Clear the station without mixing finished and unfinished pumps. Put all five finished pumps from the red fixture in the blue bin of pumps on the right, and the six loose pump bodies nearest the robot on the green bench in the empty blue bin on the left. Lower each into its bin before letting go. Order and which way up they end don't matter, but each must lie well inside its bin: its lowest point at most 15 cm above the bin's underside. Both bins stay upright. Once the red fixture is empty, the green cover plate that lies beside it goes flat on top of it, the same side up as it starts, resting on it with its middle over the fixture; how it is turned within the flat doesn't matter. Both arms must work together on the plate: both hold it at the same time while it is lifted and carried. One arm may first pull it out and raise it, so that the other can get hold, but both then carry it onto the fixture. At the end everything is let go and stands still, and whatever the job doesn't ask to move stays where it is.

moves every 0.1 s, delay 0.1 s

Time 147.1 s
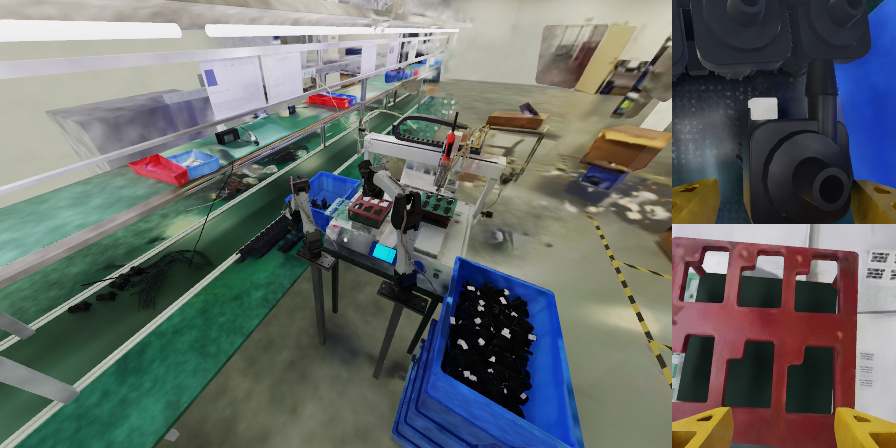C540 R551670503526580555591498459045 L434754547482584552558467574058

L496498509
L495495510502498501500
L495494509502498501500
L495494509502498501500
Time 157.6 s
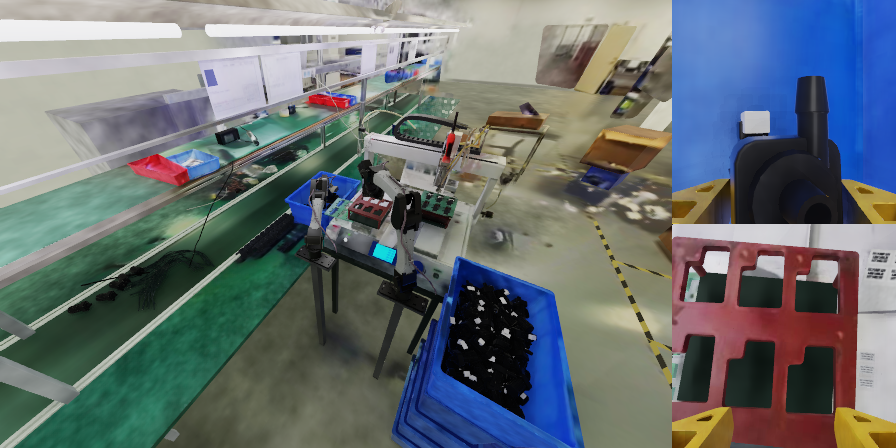C540 R551670503526580555591498459045 L499746598542586530585475454045

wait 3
L500498500501500500514
L501498500501500500507
hold
L500500498
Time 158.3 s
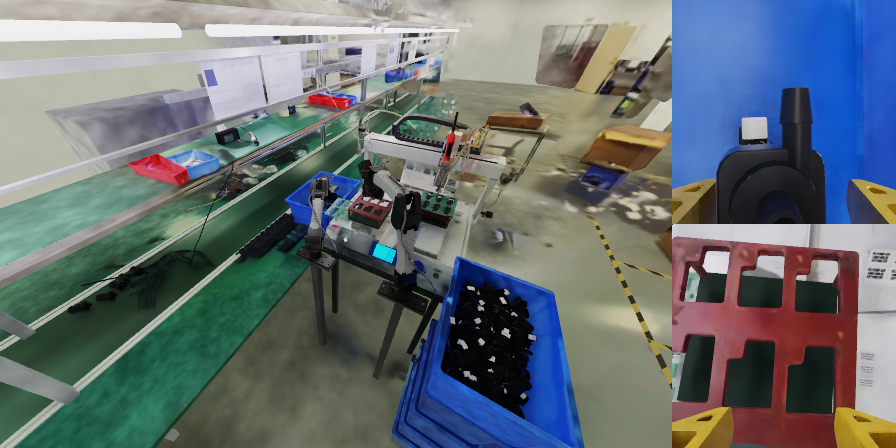C540 R551670503526580555591498459045 L499746599542585531585475454052

hold
L500497500
L500496500
L500489501
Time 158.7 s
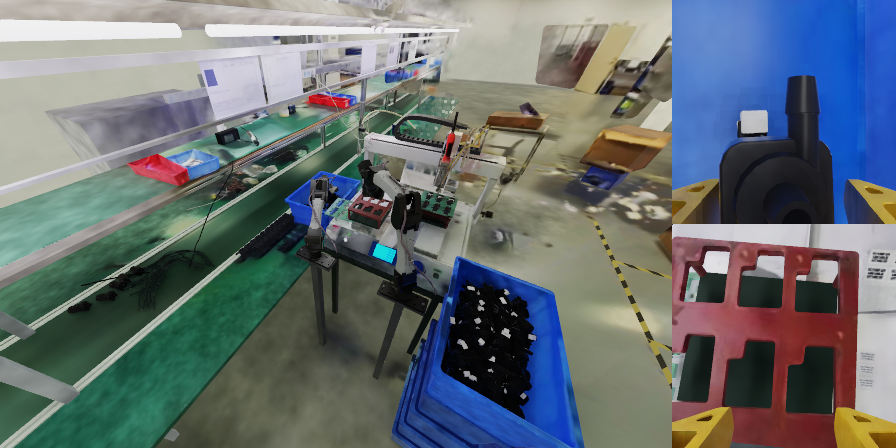C540 R551670503526580555591498459045 L499747598542586530585474454052

L500483502
L500461502
L500443502
L500425509507500499500
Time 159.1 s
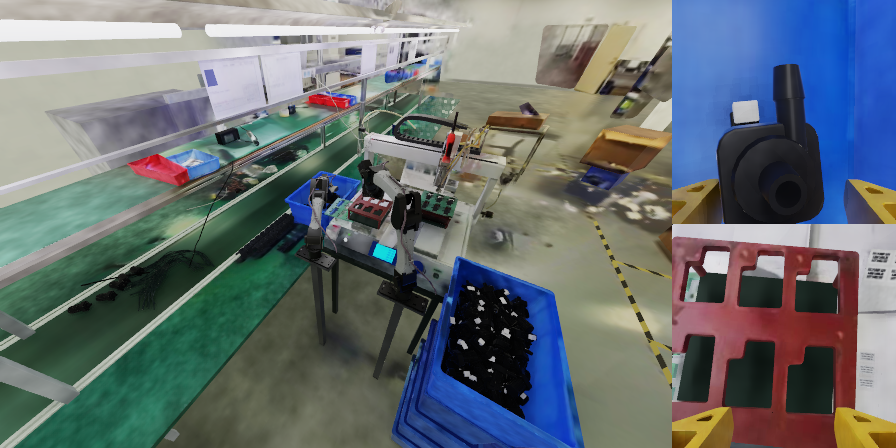C540 R551670503526580555591498459045 L499742595542587526585472456052

L501415514512500498500
L501414509512500499500
L502420503511500499500
L501444487507500501487
